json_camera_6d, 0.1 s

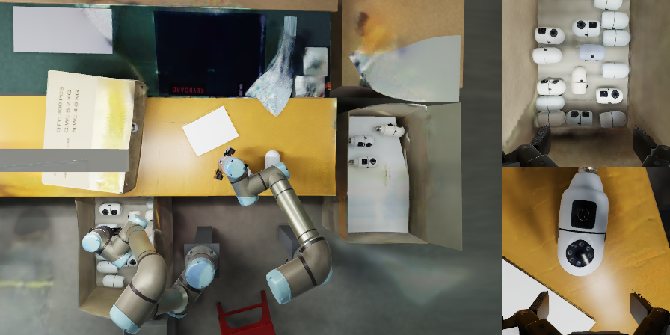R -130 -22 1990, -23 -7 97, -41 91 -3, 87. L -657 287 2116, -8 -4 100, -100 0 -8, 87. Camera 2660, 8 4 -100
{"right": {"position": [-0.130, -0.022, 1.990], "rotation": [0.881, 0.407, 0.241, -0.412, 0.911, -0.028], "gripper": 0.087}, "left": {"position": [-0.657, 0.287, 2.116], "rotation": [-0.005, 0.999, 0.041, -0.997, -0.001, -0.081], "gripper": 0.087}}

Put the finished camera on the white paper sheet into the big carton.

{"right": {"position": [-0.072, -0.002, 1.995], "rotation": [0.866, 0.488, 0.114, -0.489, 0.872, -0.014], "gripper": 0.087}, "left": {"position": [-0.657, 0.286, 2.116], "rotation": [-0.003, 0.999, 0.041, -0.997, 0.000, -0.080], "gripper": 0.086}}
